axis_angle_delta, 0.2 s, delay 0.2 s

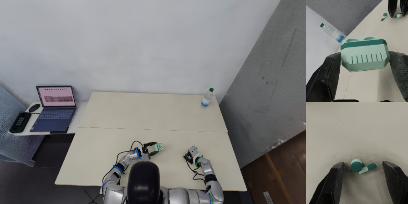R 286 -268 11, 58 45 -68, 61 -79 0, 45. L 305 -51 83, 35 -94 -1, -62 -22 -76, 54. Camera -78 -17 1008, 65 -1 -76, 1 -100 2

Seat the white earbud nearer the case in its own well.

right position: -0.1 -0.1 2.3; rotation: 0.03 0.00 -1.00 12.0; gripper: 4.6
left position: 0.0 0.0 0.0; rotation: -0.89 -0.42 0.17 0.1; gripper: 1.3
